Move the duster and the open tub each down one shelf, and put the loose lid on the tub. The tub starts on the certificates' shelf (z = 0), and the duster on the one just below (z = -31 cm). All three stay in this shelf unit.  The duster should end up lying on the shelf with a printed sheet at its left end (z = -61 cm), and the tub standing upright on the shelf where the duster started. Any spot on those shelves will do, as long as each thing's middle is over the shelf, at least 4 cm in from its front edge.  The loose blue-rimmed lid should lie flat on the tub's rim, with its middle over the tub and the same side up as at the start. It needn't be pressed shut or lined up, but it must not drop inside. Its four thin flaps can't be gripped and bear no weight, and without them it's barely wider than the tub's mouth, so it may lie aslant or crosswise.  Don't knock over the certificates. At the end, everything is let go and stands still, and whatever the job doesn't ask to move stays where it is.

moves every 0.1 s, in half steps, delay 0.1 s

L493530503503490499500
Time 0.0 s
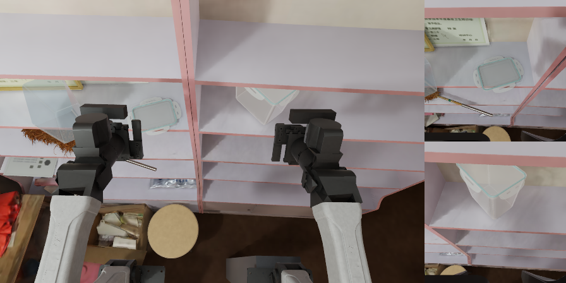C565 R560661319500564577600501499074 L447661324501565576600501498074

L487560505506480499500
L474616509509464497494
L466656511511452495495
L461670519516442494494
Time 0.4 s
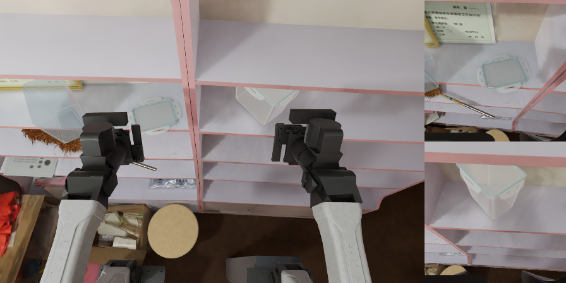C565 R560661319500564577600501499074 L444672324494563578600500507067

L458660527523438494500
L456646540532434495493
L454644544535434495500
L453642541537432496494
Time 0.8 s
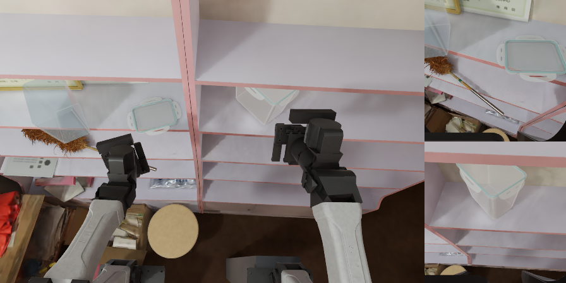C565 R560661319500564577600501499074 L439703323474562574594499534061

L454638539539432495500
L454634539544432496494
L455630538545432497500
L454628536547432495494
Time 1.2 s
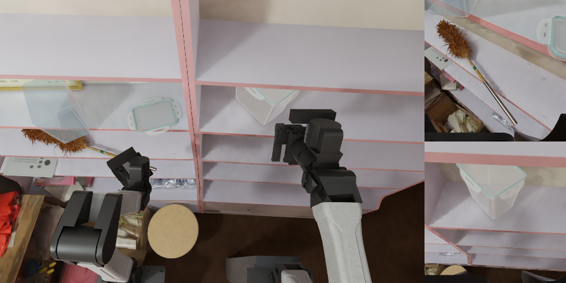C565 R560661319500564577600501499074 L431736326449557565577497564049

L455624538547432495500
L458616551548436496494
L458614551544438498500
L462604556536446500500
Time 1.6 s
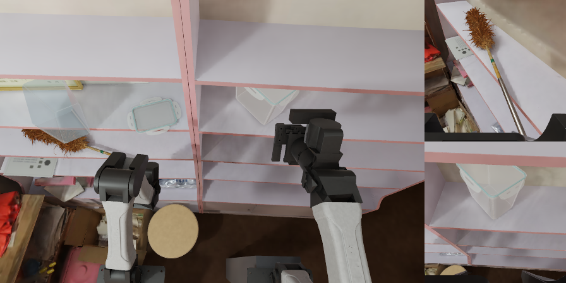C565 R560661319500564577600501499074 L426757330433549555557487581045

L463598555526454501500
L466584564515464503500
L469580568504472505500
L469572546494478506500
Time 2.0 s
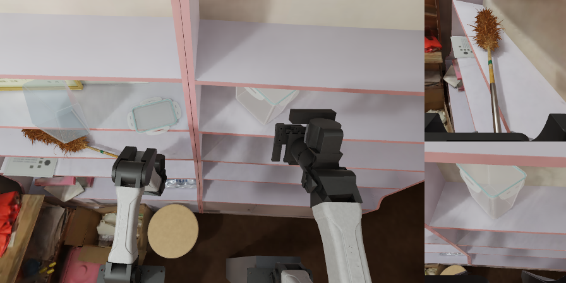C565 R560661319500564577600501499074 L423771350422539549539469587044

L471568522487482505500
L476558482479488505500
L483552457478492504500
L485544447479494505500
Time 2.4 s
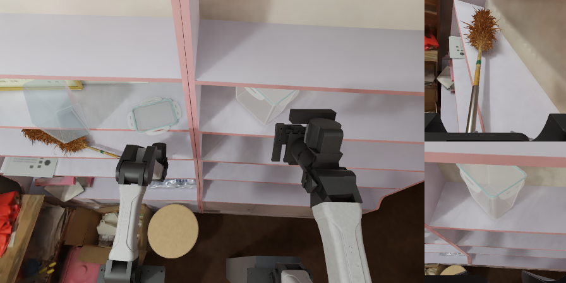C565 R560661319500564577600501499074 L421775359420538546535468588044

L487540451483494503500
L488538453485494504500
L489538456486496503500
L491532460486496503500
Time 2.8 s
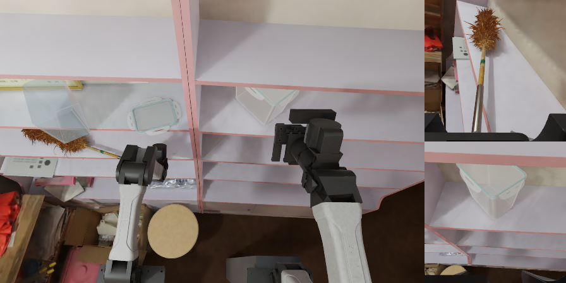C565 R560661319500564577600501499074 L420776357419538544534470589044

L493520471490498501500
L495506487
hold
L499496504
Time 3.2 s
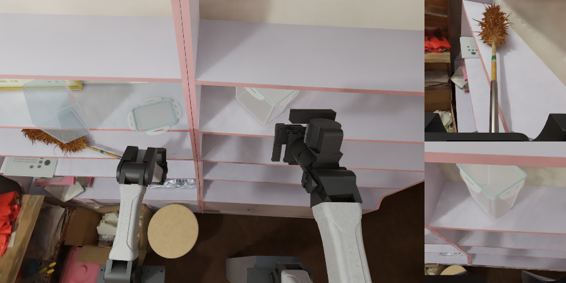C565 R560661319500564577600501499074 L419780352418540541533476591044

L501496506
L501496506
L501496506
L501496506
L501496506
L501496506
L501496506
L502496504
L502508504502500501508
L503518502502500501508
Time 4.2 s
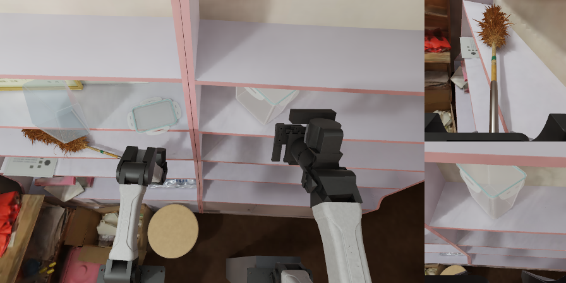C565 R560661319500564577600501499074 L419780352418540541533475591047

L503530502500500500513
L504538498500500500507
L504540498500500500513
L506540499500500500507
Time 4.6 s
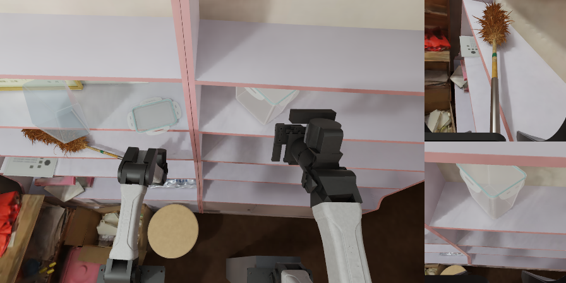C565 R560661319500564577600501499074 L419784352418540541533476591063

L506536506502500501496
L507530512502500501492
L507524512
L504516508502500501505
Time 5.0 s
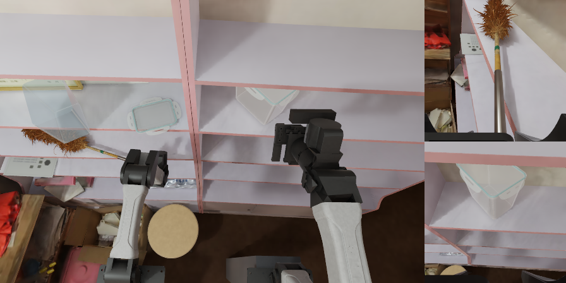C565 R560661319500564577600501499074 L419789352418540541533475591059

L505516503500500500491
L504520501499500502494
L505524503
L505526503
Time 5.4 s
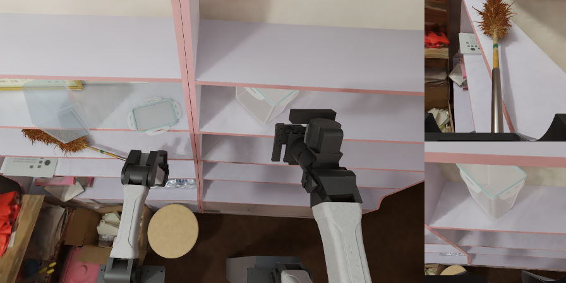C565 R560661319500564577600501499074 L419790353418540541533474591053

L504520501497500501460
L504514498497500501460
L503510495496500502460
L504510493494500501481
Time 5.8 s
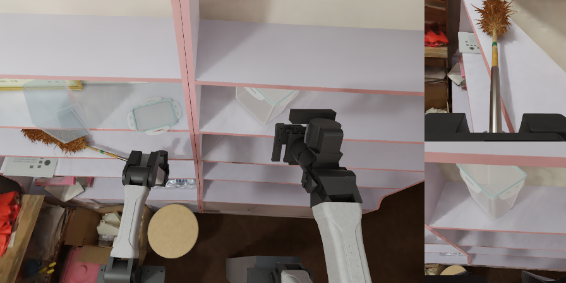C565 R560661319500564577600501499074 L419792354418539542533473591016

L504510493494500501488
L504510493494500501488
L504510493497500501488
L504510493
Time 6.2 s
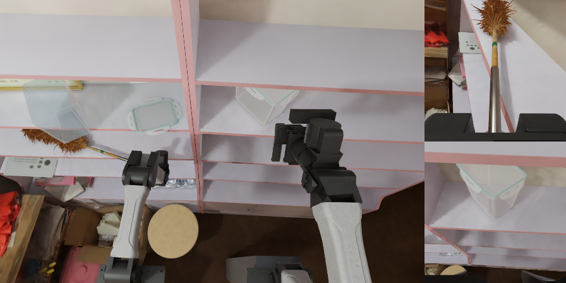C565 R560661319500564577600501499074 L419792355418539541533474591013

L504508493
L503506495
L502504497
hold
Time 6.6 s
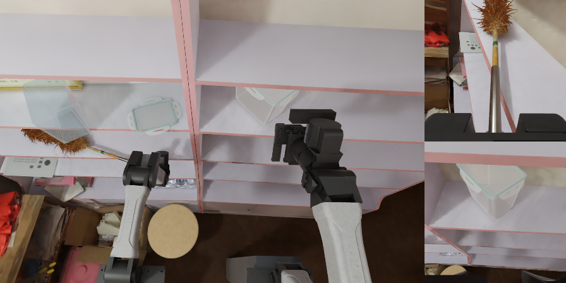C565 R560661319500564577600501499074 L419793354418539541533475591013

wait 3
L499482509504498505490
L497462519508498510490
L498448511509496516490
L496434502511494519490
L495426489510492521490
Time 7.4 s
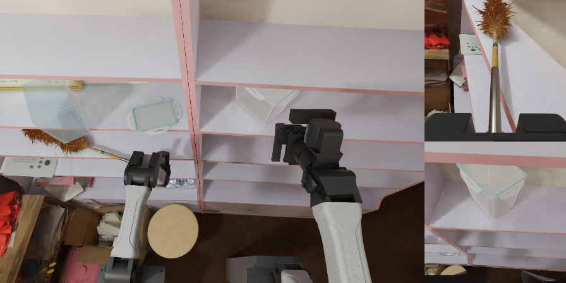C565 R560661319500564577600501499074 L420792352417538541534477591013

L492408490514490526490
L488404514519490522490
L487404537524488518490
L486408553527490513490
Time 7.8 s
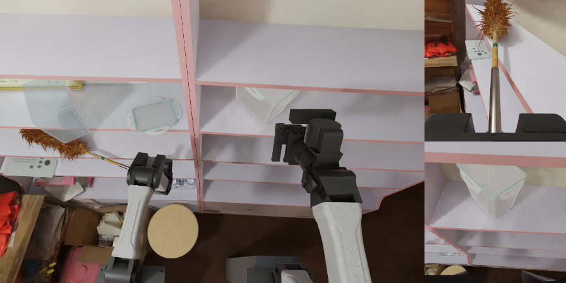C565 R560661319500564577600501499074 L421792344415534539536485592013

L487416552527490511490
L488422547525490510490
L488426543522490510490
L489434538520492509490
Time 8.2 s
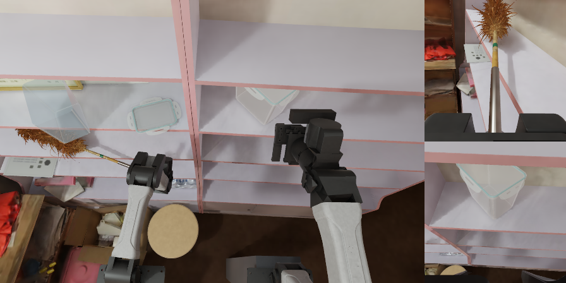C565 R560661319500564577600501499074 L420787347414531540535481592013

L491450528516494506490
L493476510508496503490
L494500494
L497514486494500501490
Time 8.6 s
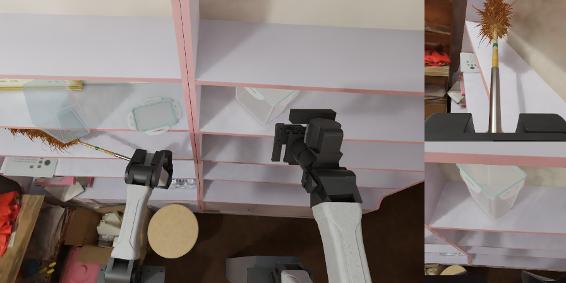C565 R560661319500564577600501499074 L419779352412524540533473590013

L501516488493502500490
L501514491
L500514493
L500514493
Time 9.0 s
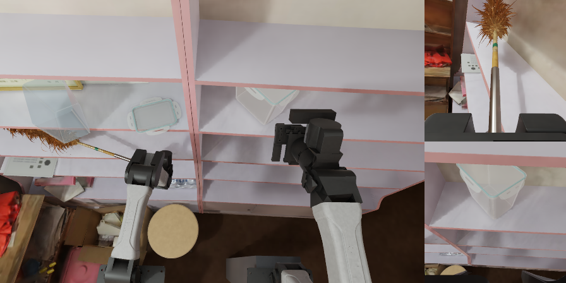C565 R560661319500564577600501499074 L419779352411524539533474591013

L502514494
L502514494
L502514494
L502514494
L502512494
L502508497
hold
L502500504
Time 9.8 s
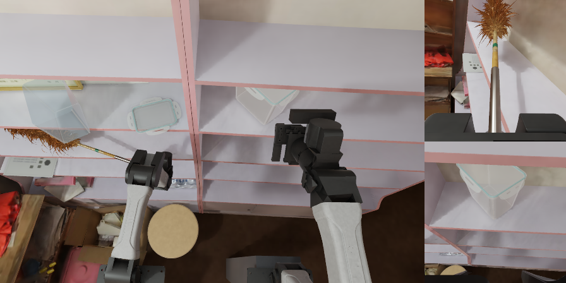C565 R560661319500564577600501499074 L419781350411525539533476591013

L502500504
L502500504
L502500504
L501498503
L501498503
hold
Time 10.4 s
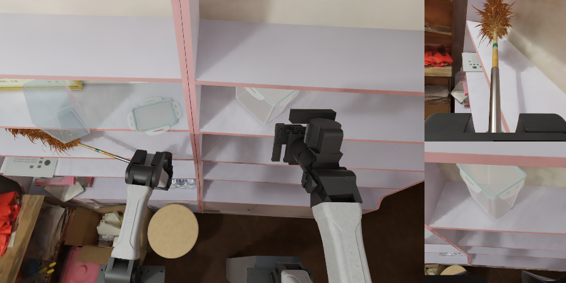C565 R560661319500564577600501499074 L419781350412525539534476591013

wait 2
L502496475502494494490
L504496447502488489490
L507500404501478481490
L514494386504472476490
L520518412512474475490
